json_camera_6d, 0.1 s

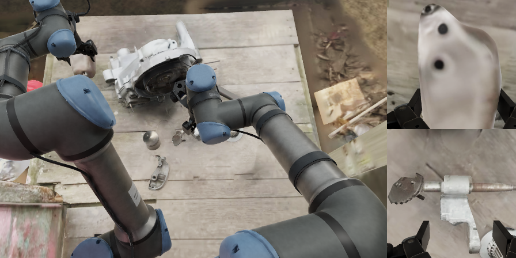R 20 -19 959, 0 35 94, 67 -70 26, 74. L -436 -264 1068, -2 35 94, 98 -18 9, 83. Camera 979, 0 -35 -94
{"right": {"position": [0.020, -0.019, 0.959], "rotation": [-0.744, -0.625, 0.237, 0.669, -0.696, 0.261], "gripper": 0.074}, "left": {"position": [-0.436, -0.264, 1.068], "rotation": [-0.201, -0.921, 0.334, 0.979, -0.181, 0.089], "gripper": 0.083}}

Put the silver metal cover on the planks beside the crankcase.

{"right": {"position": [0.020, -0.019, 0.960], "rotation": [-0.744, -0.625, 0.237, 0.669, -0.696, 0.261], "gripper": 0.074}, "left": {"position": [-0.441, -0.280, 1.106], "rotation": [-0.201, -0.915, 0.351, 0.980, -0.185, 0.080], "gripper": 0.042}}
